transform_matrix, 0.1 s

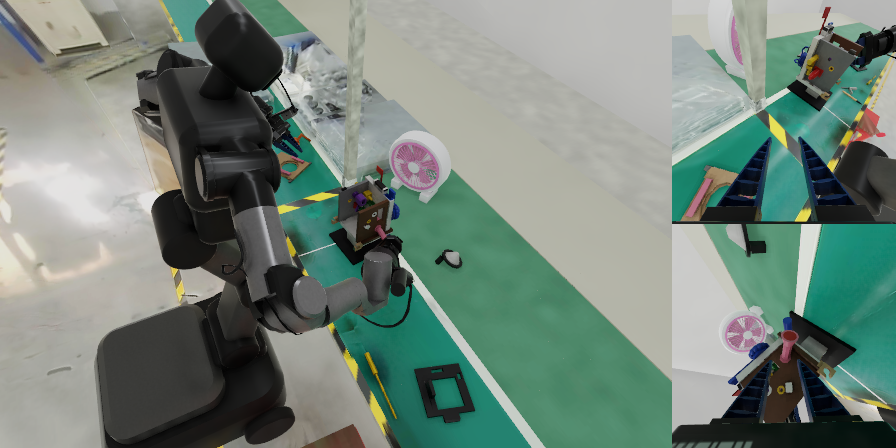R 367 -214 131, 54 68 -49, -69 3 -72, 37. L 279 246 174, 50 -66 -56, -68 -70 21, 38. Camera -130 -892 1081, 31 62 -73, 90 -43 1
right matrix: 0.474 -0.692 0.544 0.367 -0.732 0.034 0.681 -0.214 -0.490 -0.721 -0.490 0.131; gripper: 0.037
left matrix: 0.531 -0.681 0.505 0.279 -0.277 -0.702 -0.656 0.246 0.801 0.208 -0.561 0.174; gripper: 0.038

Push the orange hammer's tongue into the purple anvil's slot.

right matrix: 0.603 -0.586 0.540 0.364 -0.749 -0.184 0.637 -0.213 -0.274 -0.789 -0.550 0.149; gripper: 0.040
left matrix: 0.679 -0.575 0.457 0.305 -0.303 -0.786 -0.538 0.309 0.669 0.227 -0.708 0.164; gripper: 0.039
